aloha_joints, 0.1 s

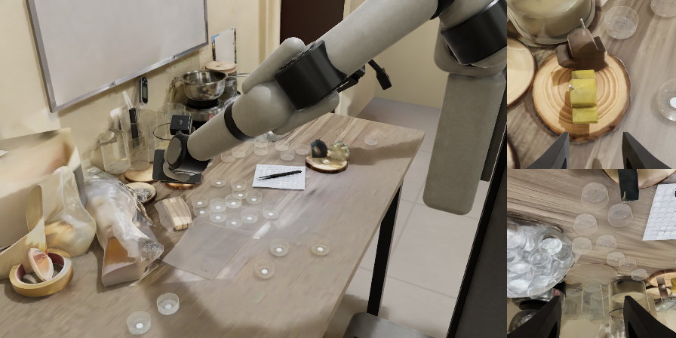R joints -99 75 -114 -129 -80 -20 -24, 312 -171 184, 48 15 -86, -30 96 0, 38. L joints -51 42 -73 -60 47 -13 -39, 537 174 60, 36 -70 -62, -90 -42 -4, 32. Camera -43 956 611, 40 -77 -49, -89 -46 0
[-0.887, 0.735, -1.268, -1.045, 0.815, -0.228, -0.682, 0.36, -1.725, 1.304, -1.990, -2.244, -1.389, -0.341, -0.421, 0.42]

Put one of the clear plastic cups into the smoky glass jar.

[-0.977, 0.743, -1.339, -1.106, 0.725, -0.192, -0.652, 0.37, -1.725, 1.304, -1.990, -2.244, -1.389, -0.341, -0.421, 0.44]
